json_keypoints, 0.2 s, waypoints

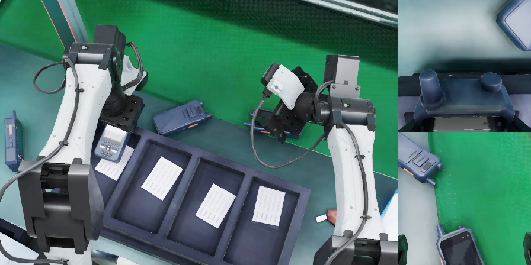R 557 43 117, 25 71 -66, 97 -20 15, 97. L 417 326 92, 3 -1 -100, -3 -100 1, 54. Camera 85 31 949, 39 14 -91, 34 -94 0
{"right": {"points": [527.2, -42.2, 196.6, 499.9, 54.2, 108.3, 613.3, 30.8, 125.4]}, "left": {"points": [413.8, 327.3, 212.4, 416.2, 288.7, 92.9, 418.3, 362.5, 92.0]}}

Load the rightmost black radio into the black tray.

{"right": {"points": [530.3, -43.3, 183.4, 502.4, 51.8, 93.8, 616.7, 27.6, 110.0]}, "left": {"points": [413.8, 327.3, 212.4, 416.5, 298.4, 92.8, 418.0, 352.8, 92.1]}}
